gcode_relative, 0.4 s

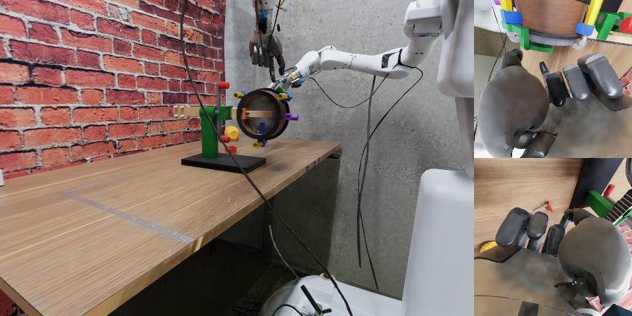R 556 -240 210, -8 56 -82, -90 32 31, 0, tips -52 -162 219, -56 -166 222, -30 -140 134, -6 -137 139, 10 -146 127. L 423 -60 316, -33 24 -91, 76 -51 -41, 38, tips -62 147 219, -60 195 219, -28 153 120, -7 157 116, 12 161 110. Camera 28 820 242, 52 -83 -22, -85 -53 0

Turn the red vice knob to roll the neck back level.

T2 G91 G1 X12.7 Y7.0 Z8.2 A-7.3 B8.7 C10.4 S41.6
